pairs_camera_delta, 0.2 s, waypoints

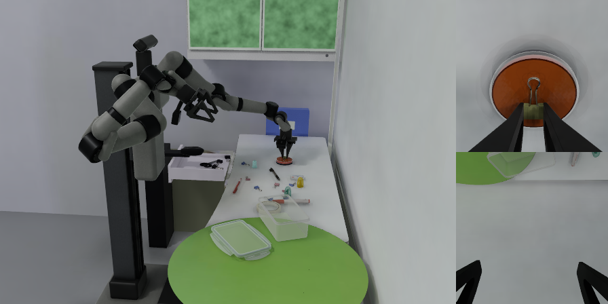R -51 -125 1566, 78 60 15, 11 -38 92, 89. L 275 19 2264, 1 94 34, -95 -10 30, 17. Camera 815, 0 -94 -34

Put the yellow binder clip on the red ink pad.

R: grip=-1 | L: position x=+1 y=-2 z=-1 rotation rx=-0.1 ry=-0.2 rz=-0.1 grip=-17
